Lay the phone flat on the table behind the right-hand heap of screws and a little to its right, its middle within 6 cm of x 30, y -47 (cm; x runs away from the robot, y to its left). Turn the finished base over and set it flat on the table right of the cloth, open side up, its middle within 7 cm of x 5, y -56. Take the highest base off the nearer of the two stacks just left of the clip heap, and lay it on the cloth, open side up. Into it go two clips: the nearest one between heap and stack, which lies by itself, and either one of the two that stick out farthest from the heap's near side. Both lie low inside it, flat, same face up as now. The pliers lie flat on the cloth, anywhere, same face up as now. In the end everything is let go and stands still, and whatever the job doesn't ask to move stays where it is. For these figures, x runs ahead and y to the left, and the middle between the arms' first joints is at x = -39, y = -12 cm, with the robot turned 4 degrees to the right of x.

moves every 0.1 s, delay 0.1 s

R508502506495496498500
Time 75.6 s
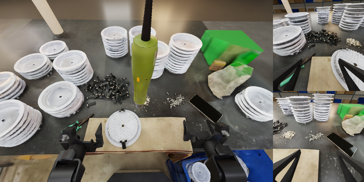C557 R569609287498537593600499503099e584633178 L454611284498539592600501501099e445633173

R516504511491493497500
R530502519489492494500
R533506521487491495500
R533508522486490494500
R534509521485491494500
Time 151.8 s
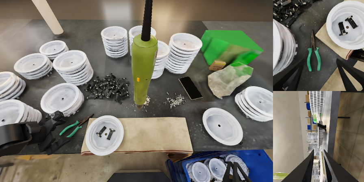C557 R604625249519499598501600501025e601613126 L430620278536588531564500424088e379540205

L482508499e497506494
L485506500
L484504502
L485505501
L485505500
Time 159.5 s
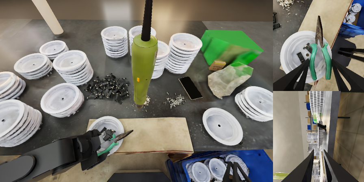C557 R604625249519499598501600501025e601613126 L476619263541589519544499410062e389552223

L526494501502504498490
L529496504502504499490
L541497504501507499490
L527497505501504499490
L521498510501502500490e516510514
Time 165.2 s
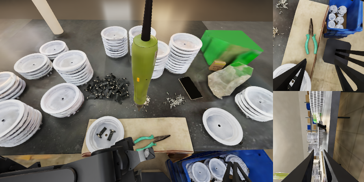C557 R604625249519499598501600501025e601613126 L505612253545588512527500404076e406561240

L500500493
L500500493
L501500493
L500500495
L500500498
hold
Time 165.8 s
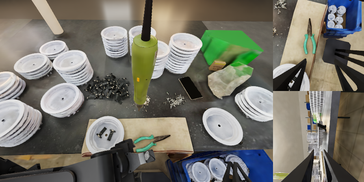C557 R604625249519499598501600501025e601613126 L505612252546588511526499403076e406562239

hold
hold
hold
hold
hold
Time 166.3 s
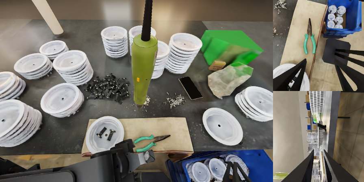C557 R604625249519499598501600501025e601613126 L505612252546588511526499403076e405562239

hold
hold
hold
hold
hold
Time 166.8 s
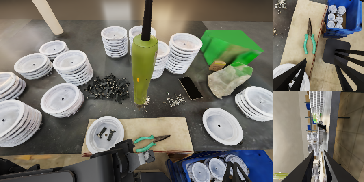C557 R604625249519499598501600501025e601613126 L505612252546588511526499403076e405562239

hold
hold
hold
hold
hold
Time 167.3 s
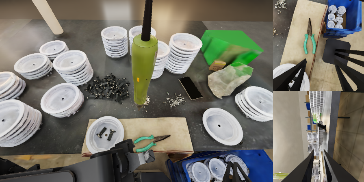C557 R604625249519499598501600501025e601613126 L505612252546588511526499403076e405562239

done
